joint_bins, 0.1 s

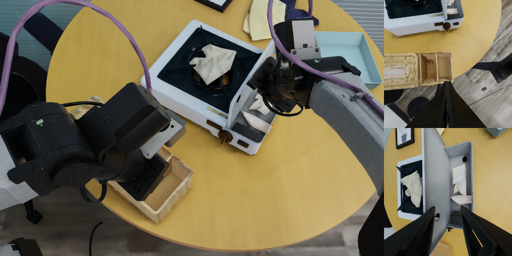R joints 19 104 84 -38 4 45, 444 -127 165, 53 11 -84, -36 -87 -34, 44. L joints -47 67 67 -62 -1 -14, 190 72 223, 32 -31 -89, -55 -83 9, 0. Camera -17 6 749, 49 2 -87, 15 -99 6

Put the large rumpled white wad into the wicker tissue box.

128 131 132 124 128 128 126 128 128 128 129 128 128 0
